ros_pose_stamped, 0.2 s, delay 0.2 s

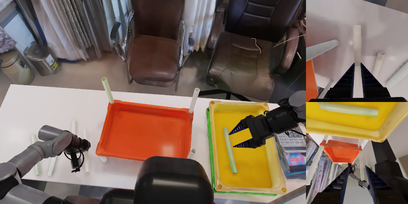R 344 -290 317, -15 63 -76, -97 -24 0, 51. L 329 396 51, 5 -15 -99, -28 95 -15, 21. Camera 7 2 1204, 48 5 -87, 8 -100 -1
right_pose: {position: {x: 0.3435, y: -0.2900, z: 0.3167}, orientation: {x: -0.739, y: 0.578, z: 0.271, w: 0.213}}
right_gripper: {position: 0.0512}
left_pose: {position: {x: 0.3290, y: 0.3956, z: 0.0511}, orientation: {x: -0.141, y: 0.987, z: -0.076, w: 0.013}}
left_gripper: {position: 0.0207}

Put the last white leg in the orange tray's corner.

right_pose: {position: {x: 0.3435, y: -0.2901, z: 0.3168}, orientation: {x: -0.740, y: 0.579, z: 0.270, w: 0.212}}
right_gripper: {position: 0.0519}
left_pose: {position: {x: 0.3288, y: 0.3985, z: 0.0669}, orientation: {x: -0.143, y: 0.987, z: -0.075, w: 0.013}}
left_gripper: {position: 0.0000}
